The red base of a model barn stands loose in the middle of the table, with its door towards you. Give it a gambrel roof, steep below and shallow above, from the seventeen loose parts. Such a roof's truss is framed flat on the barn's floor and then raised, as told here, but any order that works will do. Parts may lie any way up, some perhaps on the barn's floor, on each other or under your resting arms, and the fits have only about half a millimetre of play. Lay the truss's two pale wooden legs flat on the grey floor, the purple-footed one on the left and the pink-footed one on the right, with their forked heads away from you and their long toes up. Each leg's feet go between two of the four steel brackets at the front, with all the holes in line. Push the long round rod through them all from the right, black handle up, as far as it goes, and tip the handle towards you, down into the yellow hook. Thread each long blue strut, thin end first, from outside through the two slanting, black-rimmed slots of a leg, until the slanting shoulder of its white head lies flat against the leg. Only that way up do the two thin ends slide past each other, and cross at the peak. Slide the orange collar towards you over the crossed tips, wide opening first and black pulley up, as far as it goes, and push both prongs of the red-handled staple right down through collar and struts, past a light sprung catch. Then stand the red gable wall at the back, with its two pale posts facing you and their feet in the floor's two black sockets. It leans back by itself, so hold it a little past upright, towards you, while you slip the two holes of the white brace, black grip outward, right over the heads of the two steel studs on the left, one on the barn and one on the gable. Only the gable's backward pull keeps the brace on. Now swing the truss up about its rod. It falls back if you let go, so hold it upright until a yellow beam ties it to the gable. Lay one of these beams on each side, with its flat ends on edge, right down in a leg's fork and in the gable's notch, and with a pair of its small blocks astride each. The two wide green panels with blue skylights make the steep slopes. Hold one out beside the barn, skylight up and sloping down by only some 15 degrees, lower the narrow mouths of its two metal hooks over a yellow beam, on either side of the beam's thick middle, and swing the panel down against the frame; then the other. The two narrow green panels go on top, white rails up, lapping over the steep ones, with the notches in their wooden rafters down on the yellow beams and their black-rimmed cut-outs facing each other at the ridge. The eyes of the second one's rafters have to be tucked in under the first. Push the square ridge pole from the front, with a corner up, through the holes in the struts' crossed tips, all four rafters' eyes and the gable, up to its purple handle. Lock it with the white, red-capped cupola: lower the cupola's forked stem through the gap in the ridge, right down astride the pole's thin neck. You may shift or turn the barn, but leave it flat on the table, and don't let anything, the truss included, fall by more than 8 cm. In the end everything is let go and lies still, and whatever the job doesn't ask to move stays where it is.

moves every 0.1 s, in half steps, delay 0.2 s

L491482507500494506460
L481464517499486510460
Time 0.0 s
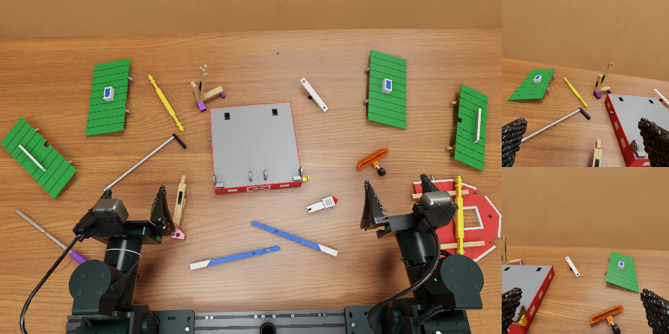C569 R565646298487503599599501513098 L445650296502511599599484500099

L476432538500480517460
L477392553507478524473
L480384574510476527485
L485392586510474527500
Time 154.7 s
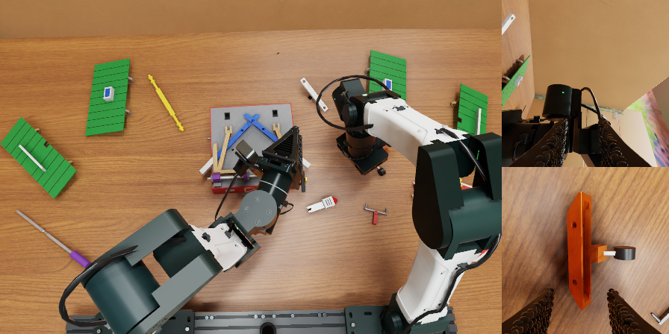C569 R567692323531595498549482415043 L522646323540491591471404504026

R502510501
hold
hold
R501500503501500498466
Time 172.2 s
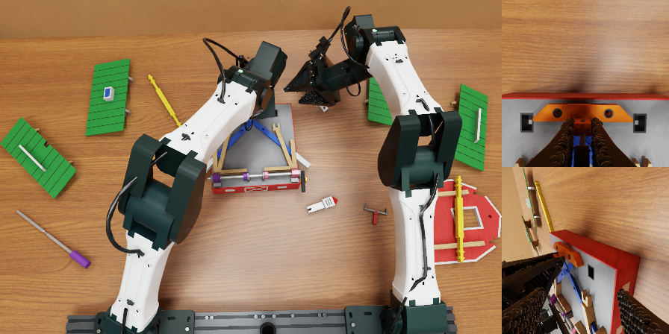C569 R524675360420560497560580501060 L498682356497591541600501506014

L500500477
L500498483500500500490
L499498485
L499498485502500501490
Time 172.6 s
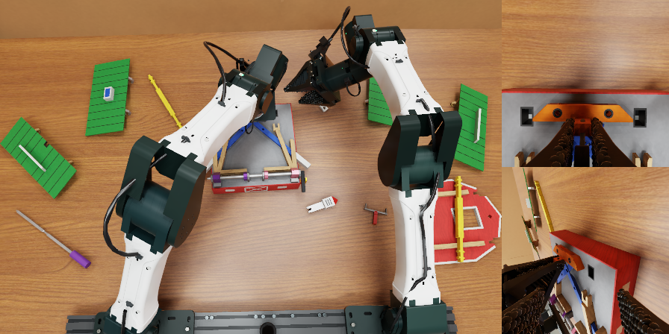C569 R524675360420560497560580501060 L498682355497591541600500507014

L498498487
L498498487
L498496487502500501490
L500496487
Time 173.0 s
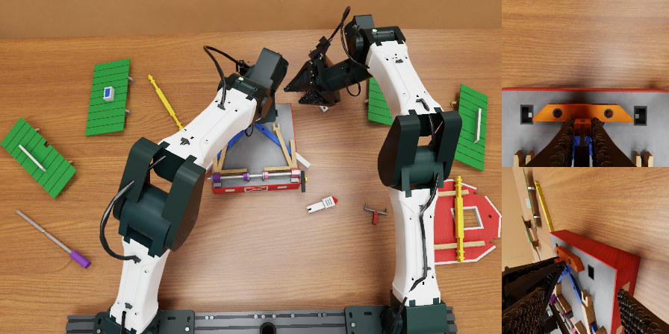C569 R524675360420560497560580501060 L498682354497590543600500506014

L500496489
L500496494503498499490
L500496494504498499490
L499494491
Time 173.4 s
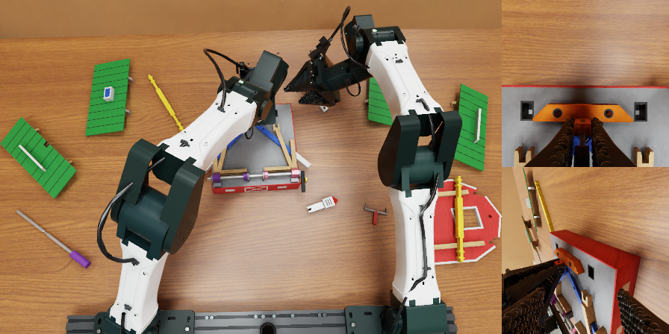C569 R524675360420560497560580501060 L498682353497590544600500506014

L499494491504500501490
L500494494
L499494496504500499490
L499494496
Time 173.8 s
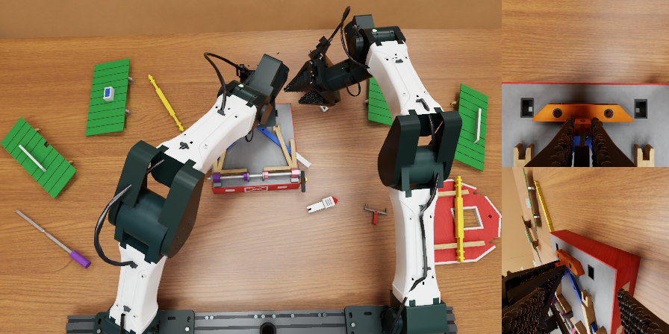C569 R524675360420560497560580501060 L498682352497589545600501506014

L499494491504498499490
L499494491
L499494491
L501494492504500499490
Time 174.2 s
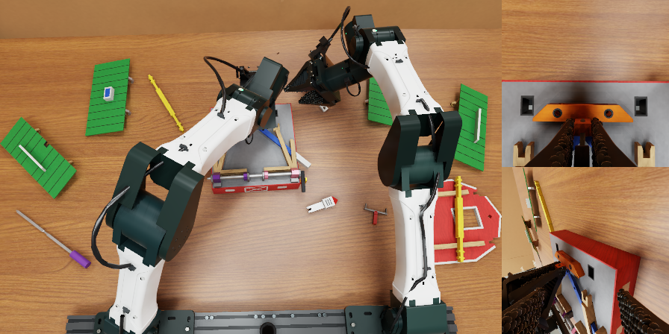C569 R524675360420560497560580501060 L498682351497588547600501506014

L499494491
L500494489504500499490
L499494491
L501494492504498499490
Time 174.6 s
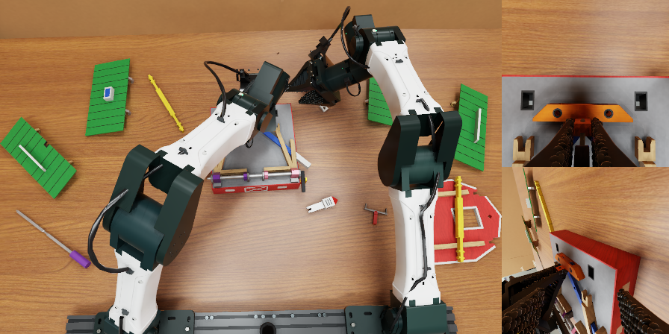C569 R524675360420560497560580501060 L498683350497588548600500506014

L501494492
L500494489504498499490
L500494489
L500494487
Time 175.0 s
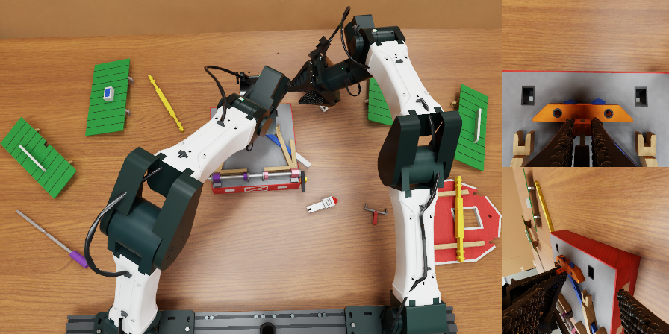C569 R524675360420560497560580501060 L499683348496587549600500506014

L502494484
L502494482
L500494481
L501494485
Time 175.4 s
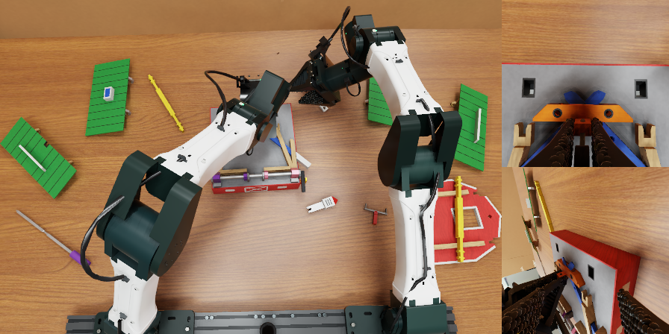C569 R524675360420560497560580501060 L499683346496587550600501506014

L501496485
L502496484
L502496484
L500496487
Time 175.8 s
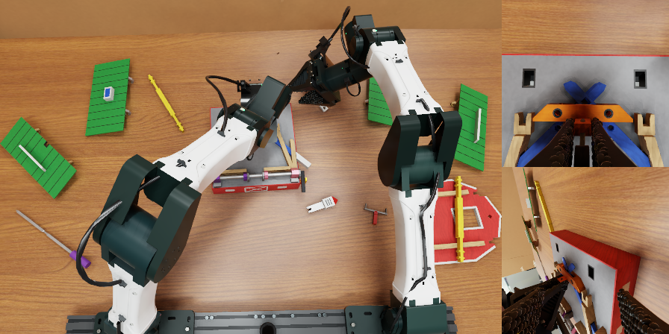C569 R524675360420560497560580501060 L499683344496586550600501506014

L500496494
L501496498
L501496498
L501496498
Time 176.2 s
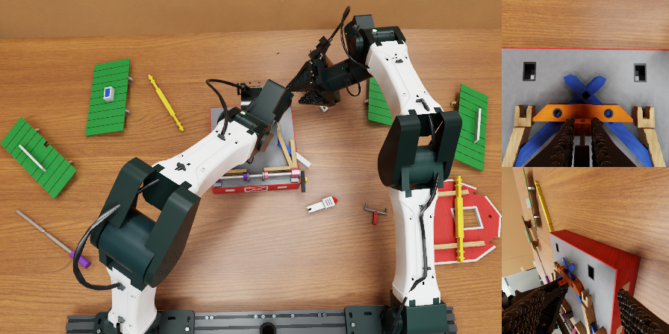C569 R524675360420560497560580501060 L499682342496587550600501507014

L501496498
L500496500
L500496500
L502496501
L501496503
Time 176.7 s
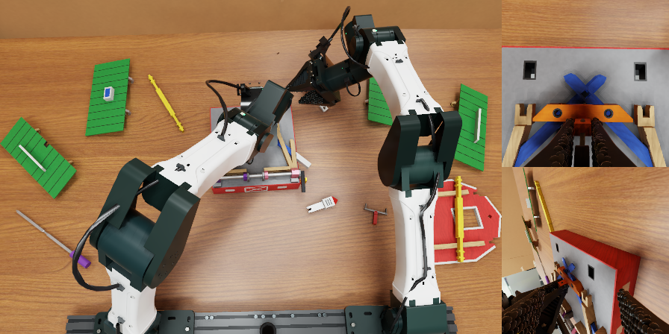C569 R524675360420560497560580501060 L499682342496587550600500507014

L501496503
L501496503
L501496503
L501496503
L501496503
L501496503
L501496503
L501496503
L501496503
L501496503
L501496503
L501496503
L501496503
L501496503
hold
L503496499
L504494495
L505494493
L503494491
L500496494
L498496495
L497496497
L497496497
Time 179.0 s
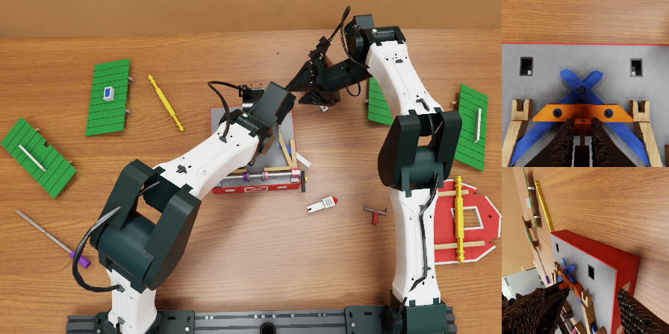C569 R524675360420560497560580501060 L500682341496587550600500507014

L497496497
L497496497
L497496497
L498496499
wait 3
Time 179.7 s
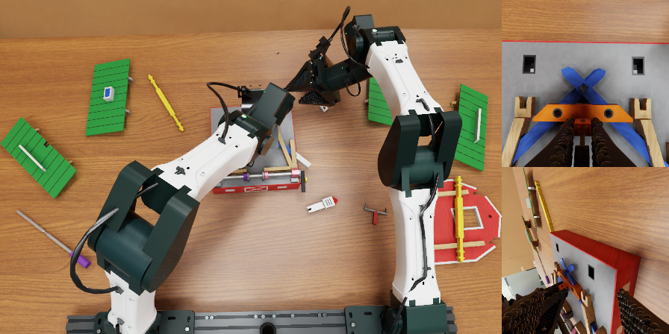C569 R524675360420560498560580501060 L499682340496587550600500507014

L500498500502500501514
L500498500502500501514
L499498502502500501512
L498498506
L496500505
L496500505
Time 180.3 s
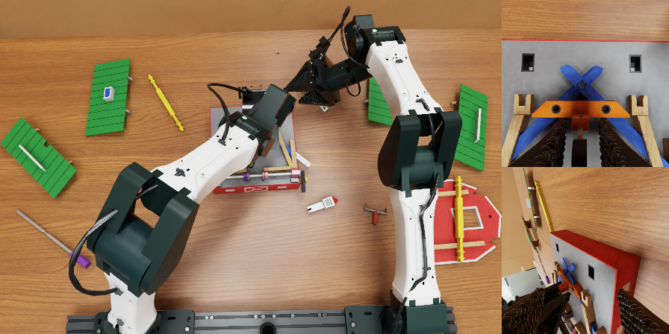C569 R524675360420560498560580501060 L500682340497586550600500506027

R522504491498504489471 L496482494
R542510483495508477471 L497466484
R564510468494510464486 L497450471
R576508459496512456500 L501444466501502503500
R573506468498512459500 L500458470
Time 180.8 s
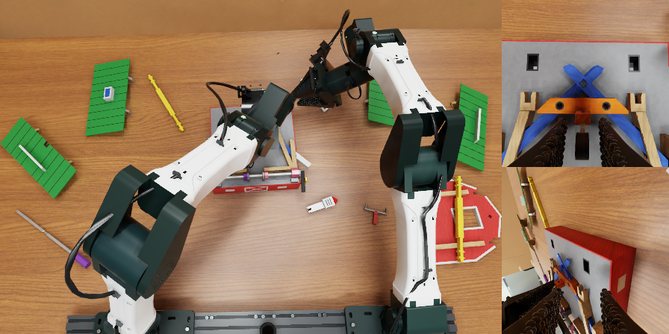C569 R526677356424564496565576498031 L500677338497586550600500506027

R580510465497514461500 L508476471507510505500
R585518456493516459500 L514488467513516507500
R585520451491516459500 L519492464514520507500
R584516449493514459500 L521492465516524508500
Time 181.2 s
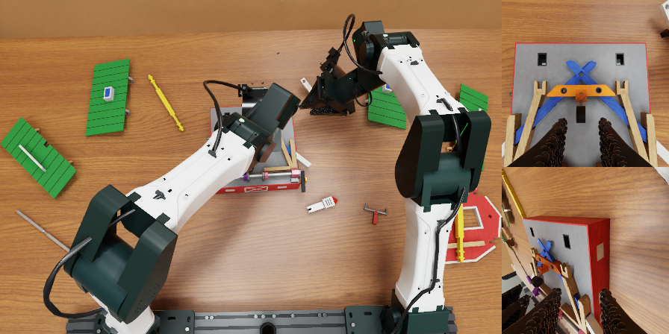C569 R534676348436576497576564495031 L501671333499584554600499503027

R583516444495514460500 L519494469518524509500
R585518439493514459500 L518498466518524509500
R586518437493514459500 L519502464518526510495
R585520434492514461500 L518502462520526509495
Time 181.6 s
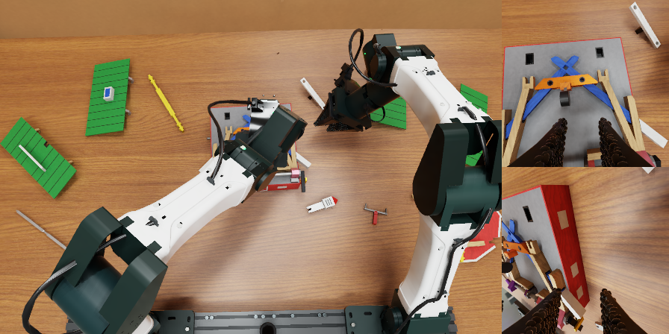C569 R543677337449586496586550490031 L506669328507577563600498491027

R583520432492512461500 L516502461520526509500
R567516456495510471500 L508504471513518511500
R564516457495510471500 L506504470513516511500
R565518447494510468500 L508504467518518510500
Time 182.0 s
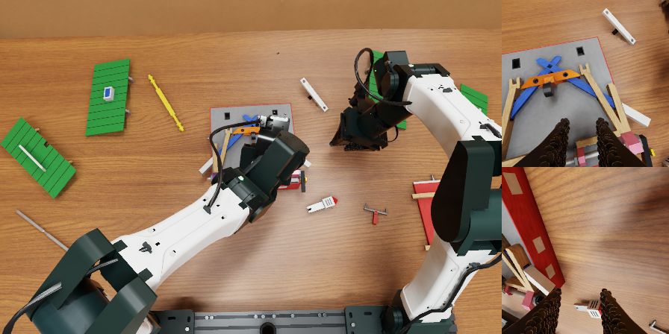C569 R551678326462592495592537485031 L510668322515570570598500479023

R573520430493512466500 L509504457520522509500
R561514454495510471500 L504504470513516511500
R561516454495510471500 L501506468513516511500
R562520443494510470500 L503504463518518509500
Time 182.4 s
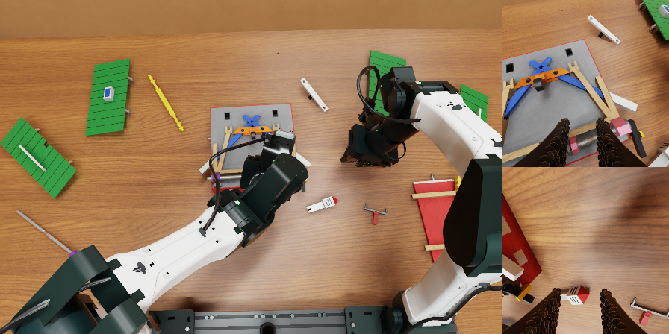C569 R558680316473596494595526483031 L512667316522562576596503471023

R571522425492512468500 L503506450520522509500
R560516451495510473500 L500508464513516511500
R558516450495510473500 L494508462515516512500
R557520441493510472500 L494504456520518509500
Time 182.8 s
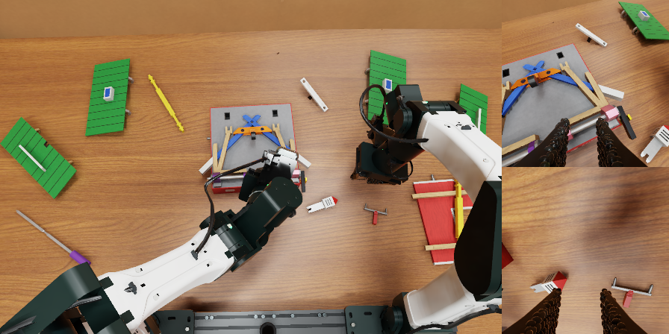C569 R563681307481598493597517481031 L513667310529554579593505463023

R561520430492510469500 L493504447522520510500
R549514456496510475500 L495508466512514513500
R542512470497508480500 L490510467512512513500
R537512473495508483500 L491506465514514507500
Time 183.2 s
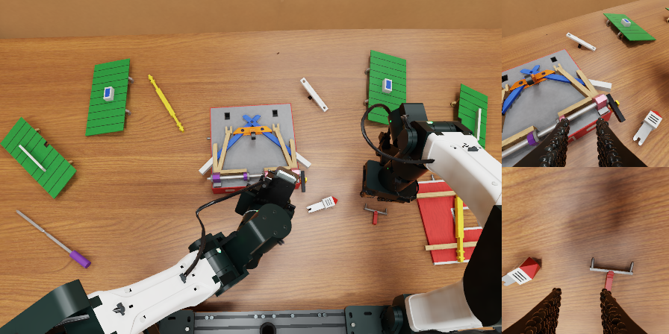C569 R567683298490599491597508479031 L512665303536546581589509456023

R534514470495508485500 L489508460514514507500
R533512473496508486500 L490508467514512509500
R530510481498508489500 L493510476509510510500
R528508487498506489500 L494510481507508509500
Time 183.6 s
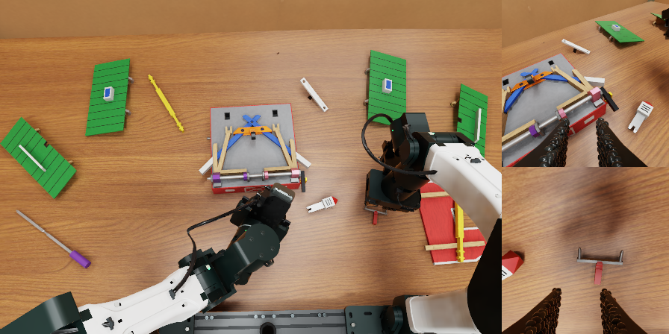C569 R569684294493599491597505478031 L511664297542539582587511451023

R526506492498506489500 L496508482506506506500
R524506493497506490500 L496506482507508505500
R523506495497506490500 L496506482507506505500
R523506495495506490500 L496508482507506505500
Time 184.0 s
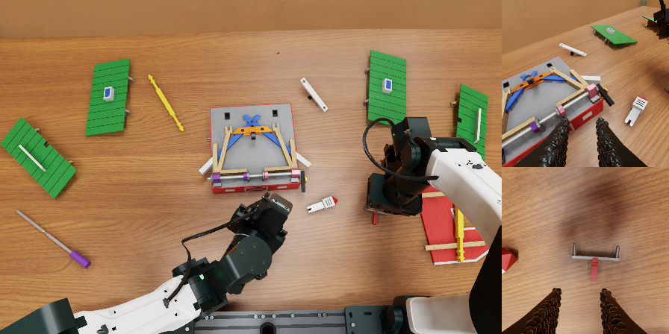C569 R569685293493599491597504478031 L511664294545535582585512449023

R518506496496504492500 L497510484505506504500
R512506496496504494500 L496510492502504507500
R508506496 L499510496501504509500
R503504497 L501510498502504507500
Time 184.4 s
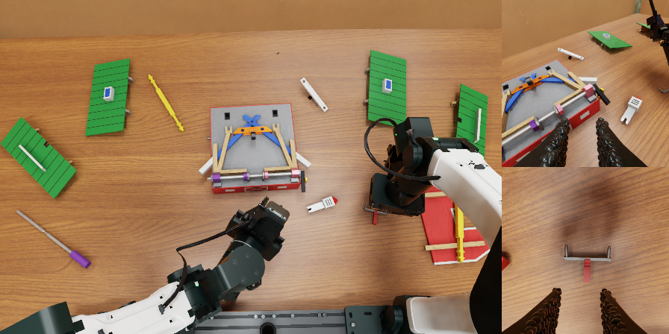C569 R572685293497600491597501476031 L510664292547532582584512448023

R501504496 L501514498499502508500
R499504497 L501514498499502508500
L501514498499502508500
L501512498500502506500
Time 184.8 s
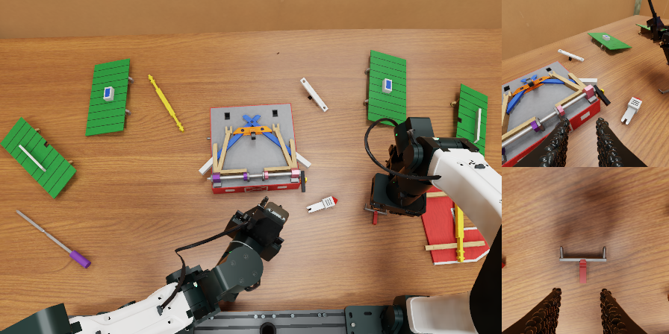C569 R572685293498599490597500475031 L510663292547531583584513447023

L503510499
L503508499
L501504498
hold
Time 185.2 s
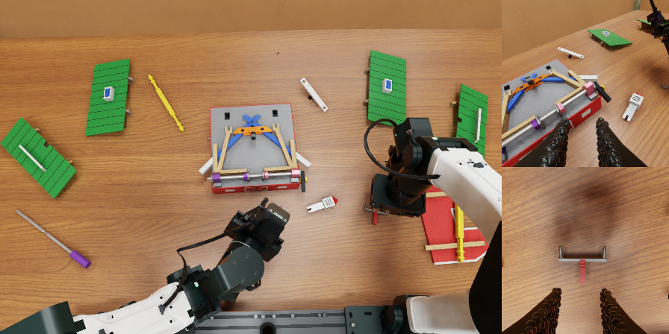C569 R572685293498599490597500475031 L510665292547533582583515447023

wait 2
R496512499
R496528494500498500500
R495538490
R494540481
R495528483
